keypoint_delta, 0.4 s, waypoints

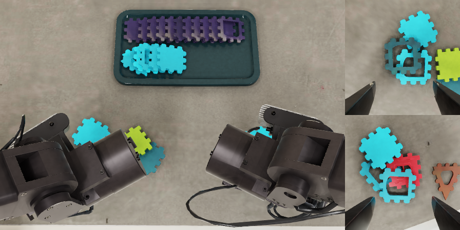R 156 638 154, 16 95 25, 94 -7 -32, 65. L -126 643 163, -5 94 35, 84 -14 52, 65. Camera 701, 0 93 37, 100 0 0

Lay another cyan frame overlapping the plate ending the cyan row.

R488503499502500505508497498 L500500500503499503496500498
